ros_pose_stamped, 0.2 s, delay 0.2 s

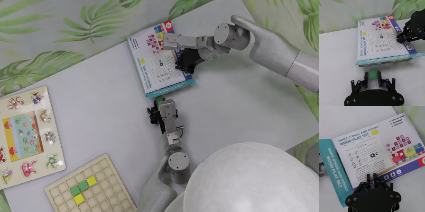R 472 -155 51, 25 45 -86, 89 -45 2, 8. L 385 -42 25, 87 -18 -46, -21 -98 0, 23. Camera 120 92 1124, 23 -11 -97, -44 -90 0
right_pose: {position: {x: 0.4723, y: -0.1548, z: 0.0507}, orientation: {x: -0.819, y: -0.507, z: -0.234, w: 0.131}}
right_gripper: {position: 0.0082}
left_pose: {position: {x: 0.3848, y: -0.0416, z: 0.0250}, orientation: {x: 0.851, y: -0.091, z: 0.515, w: 0.054}}
left_gripper: {position: 0.0228}

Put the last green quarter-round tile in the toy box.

right_pose: {position: {x: 0.4648, y: -0.1543, z: 0.0428}, orientation: {x: -0.820, y: -0.509, z: -0.224, w: 0.135}}
right_gripper: {position: 0.0098}
left_pose: {position: {x: 0.3942, y: -0.0439, z: 0.0236}, orientation: {x: 0.850, y: -0.087, z: 0.516, w: 0.052}}
left_gripper: {position: 0.0124}
